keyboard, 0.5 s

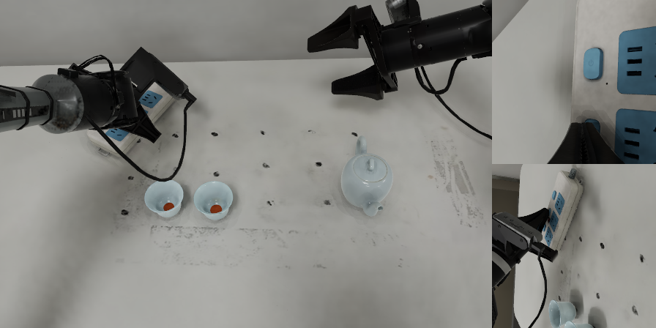R 115 386 446, -87 45 19, 48 87 13, 100. L -228 493 473, -28 71 64, 72 60 -35, 0. Camera 533, -1 82 58, 100 1 0

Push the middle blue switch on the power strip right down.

L> d2 r36 s7 k1 z44
